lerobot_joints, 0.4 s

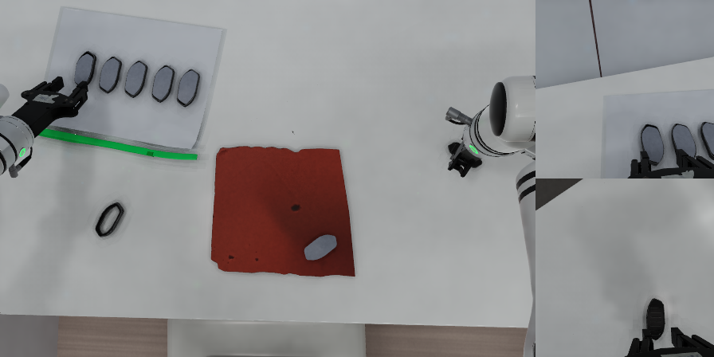R joints 51 86 -134 -31 83 63 120, 399 -366 43, 4 -2 -100, -87 48 -5, 27. L joints -48 -82 -5 -63 21 17 50, 498 262 49, 66 -13 -74, -19 -98 0, 37. Camera 282 -191 843, 9 14 -99, 3 -99 -14
{"right_j1.pos": 51.3, "right_j2.pos": 85.8, "right_j3.pos": -134.4, "right_j4.pos": -30.9, "right_j5.pos": 83.4, "right_j6.pos": 63.5, "right_j7.pos": 119.7, "right_grip.pos": 44, "left_j1.pos": -48.5, "left_j2.pos": -81.8, "left_j3.pos": -4.8, "left_j4.pos": -63.3, "left_j5.pos": 21.3, "left_j6.pos": 16.7, "left_j7.pos": 50.2, "left_grip.pos": 60}

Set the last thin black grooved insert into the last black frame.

{"right_j1.pos": 51.3, "right_j2.pos": 85.8, "right_j3.pos": -134.4, "right_j4.pos": -30.9, "right_j5.pos": 83.4, "right_j6.pos": 63.4, "right_j7.pos": 119.6, "right_grip.pos": 46, "left_j1.pos": -48.7, "left_j2.pos": -79.6, "left_j3.pos": -4.1, "left_j4.pos": -67.0, "left_j5.pos": 20.3, "left_j6.pos": 18.4, "left_j7.pos": 50.7, "left_grip.pos": 59}
